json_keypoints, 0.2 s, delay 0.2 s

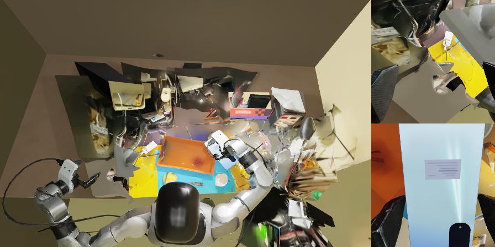R 304 -165 81, 18 16 -97, 63 -77 -1, 74. L 160 347 261, 70 -42 -58, -48 -88 5, 82. Camera -12 -14 1113, 40 2 -92, 5 -100 0
{"right": {"points": [282.8, -183.7, 197.7, 274.1, -128.4, 81.6, 333.6, -200.9, 80.6]}, "left": {"points": [75.3, 397.4, 330.2, 135.2, 302.7, 263.4, 184.3, 392.3, 258.6]}}

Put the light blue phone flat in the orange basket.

{"right": {"points": [287.6, -159.6, 200.0, 280.4, -110.2, 83.8, 336.7, -166.9, 83.7]}}
